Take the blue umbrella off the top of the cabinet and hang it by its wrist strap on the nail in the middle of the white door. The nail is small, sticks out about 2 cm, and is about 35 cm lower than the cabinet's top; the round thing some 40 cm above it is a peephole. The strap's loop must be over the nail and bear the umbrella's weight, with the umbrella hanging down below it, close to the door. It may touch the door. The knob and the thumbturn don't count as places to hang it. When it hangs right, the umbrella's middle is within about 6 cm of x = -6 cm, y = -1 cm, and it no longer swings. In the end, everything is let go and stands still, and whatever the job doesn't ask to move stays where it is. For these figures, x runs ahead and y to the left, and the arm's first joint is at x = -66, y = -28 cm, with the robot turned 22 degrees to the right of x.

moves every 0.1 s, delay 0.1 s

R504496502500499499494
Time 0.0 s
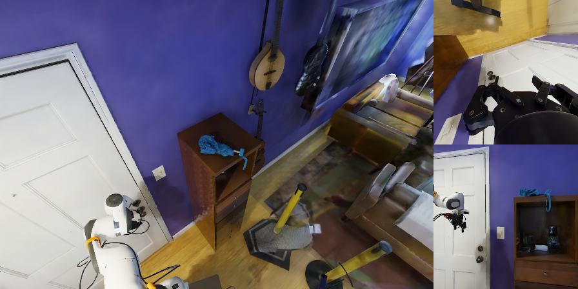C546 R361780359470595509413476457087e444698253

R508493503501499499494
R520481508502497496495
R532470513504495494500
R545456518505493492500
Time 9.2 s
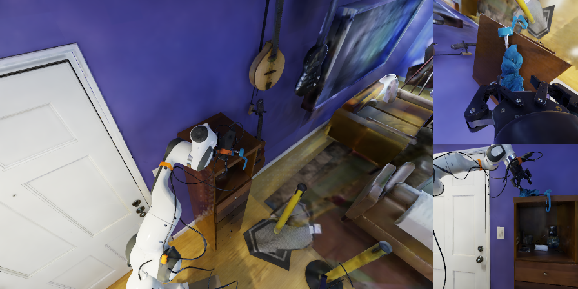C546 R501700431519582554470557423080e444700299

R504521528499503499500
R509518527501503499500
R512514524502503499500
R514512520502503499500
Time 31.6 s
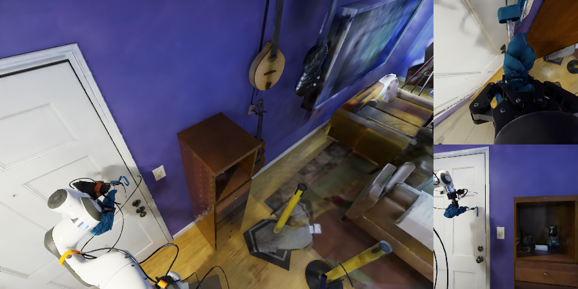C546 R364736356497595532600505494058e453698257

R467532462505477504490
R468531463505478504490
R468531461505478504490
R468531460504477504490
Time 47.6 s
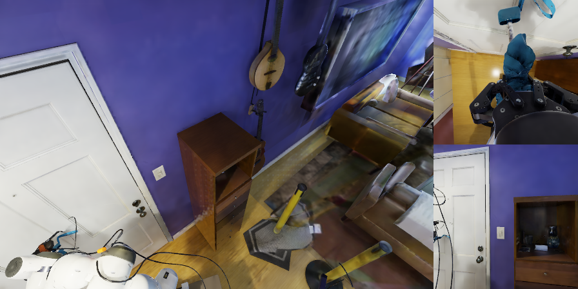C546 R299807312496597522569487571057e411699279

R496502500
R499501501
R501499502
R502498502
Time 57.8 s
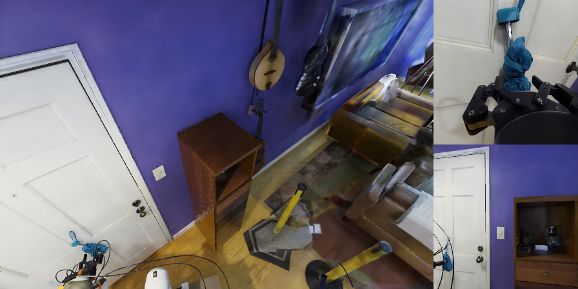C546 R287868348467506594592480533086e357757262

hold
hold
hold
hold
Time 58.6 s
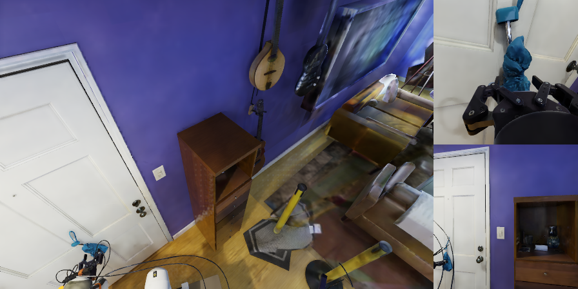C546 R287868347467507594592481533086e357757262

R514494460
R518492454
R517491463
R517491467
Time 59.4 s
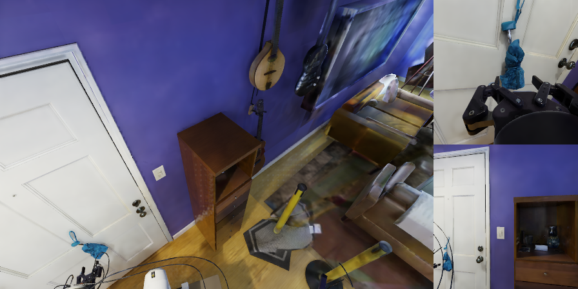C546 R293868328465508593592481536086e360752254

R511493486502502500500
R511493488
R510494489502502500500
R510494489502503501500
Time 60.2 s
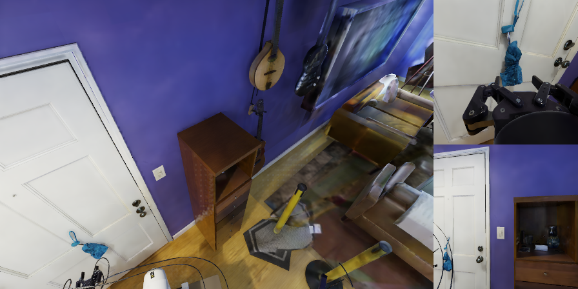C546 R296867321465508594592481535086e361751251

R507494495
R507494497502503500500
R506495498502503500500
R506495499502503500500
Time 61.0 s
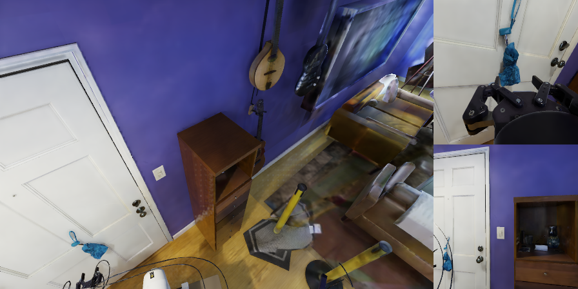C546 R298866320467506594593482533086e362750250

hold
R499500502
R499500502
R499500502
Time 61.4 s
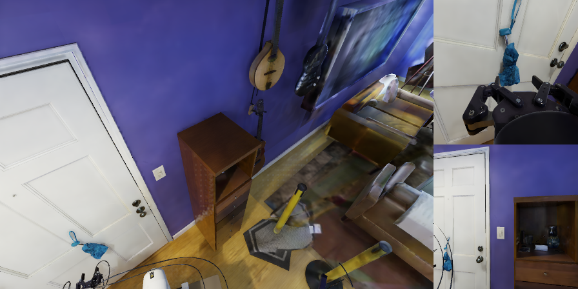C546 R298866319468506594592481533086e362750249

R499500502
hold
hold
hold
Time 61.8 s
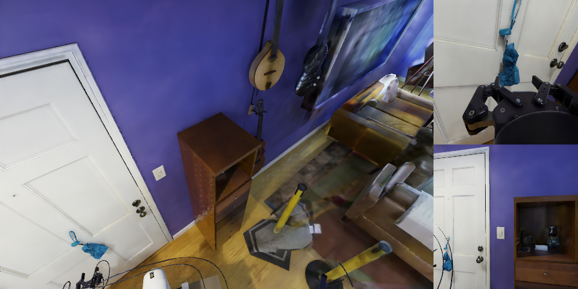C546 R298866320468506594592480533086e362750249

hold
hold
hold
hold
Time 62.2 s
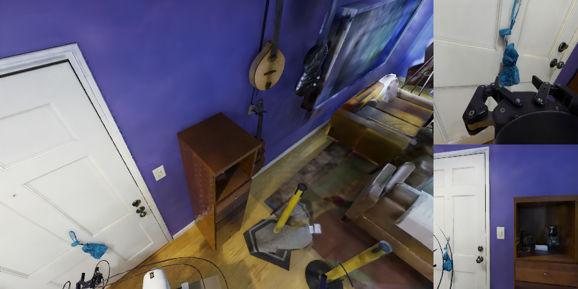C546 R298866320468506594592480533086e362750249

hold
hold
hold
hold
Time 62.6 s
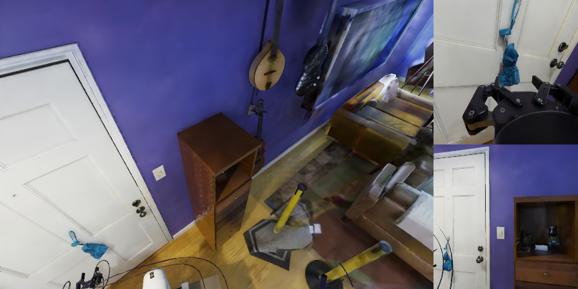C546 R298866320468506594592480533086e362750249

done
